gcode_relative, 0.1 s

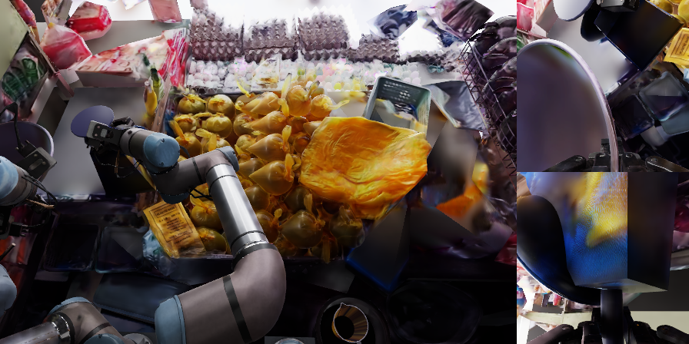R 567 301 357, 47 81 -35, -86 50 0, 24. L 328 369 436, 33 47 -82, -48 -66 -57, 8. Camera 3 -206 1075, 51 6 -86, 3 -100 -5

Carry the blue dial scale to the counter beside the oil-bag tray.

T1 G91 G1 X-1.8 Y-5.7 Z0.9 A-0.1 B0.1 C-1.0 S0.0
T2 G91 G1 X0.0 Y0.0 Z0.0 A0.0 B0.0 C0.0 S0.0
